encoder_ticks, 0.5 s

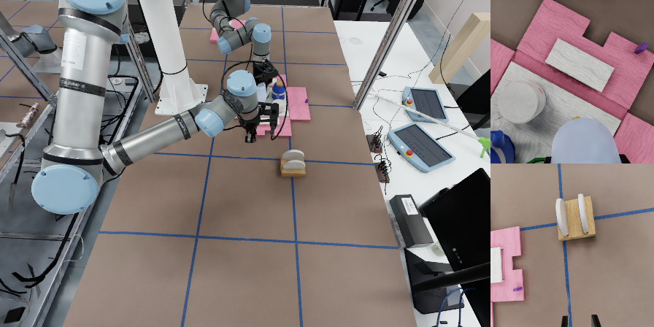R joints 67 -101 126 -74 135 51, 406 -494 276, 13 23 -96, -8 -97 -24, 27. L joints -28 -151 -81 -85 -109 -12, 430 -75 137, 1 -5 -100, -86 -51 2, 69. Camera 401 -1120 1004, -2 56 -83, 100 4 0
2807,902,3486,1212,3588,2626,27,1728,331,1131,1086,810,1913,69

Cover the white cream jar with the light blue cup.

2832,962,3529,865,3535,2383,27,1733,319,1166,1094,813,1920,28
